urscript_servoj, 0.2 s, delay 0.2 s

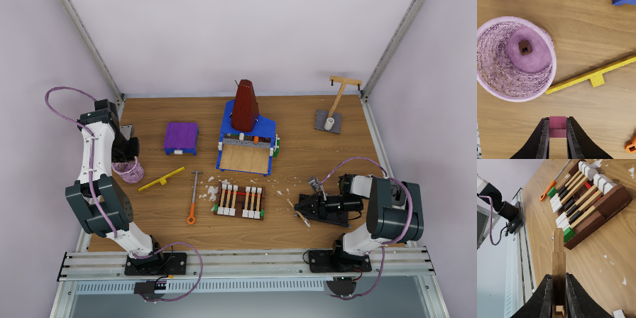R joints -11 90 30 -56 -70 -70, 163 -176 90, 3 95 -31, 67 -25 -70, 9. L joints 16 97 89 -76 0 8, 317 395 167, 10 3 -99, 14 -99 -1, 12. Camera -146 26 968, 50 0 -87, -1 -100 -1
servoj([-0.1909, 1.5710, 0.5223, -0.9843, -1.2202, -1.2283]) # right
rq_move(228) # right
servoj([0.2778, 1.6924, 1.5484, -1.3187, -0.0005, 0.1402]) # left
rq_move(220) # left

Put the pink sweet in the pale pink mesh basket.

rq_move(255) # right
servoj([0.3498, 1.8018, 1.6571, -1.3397, -0.0054, 0.0432]) # left
rq_move(233) # left
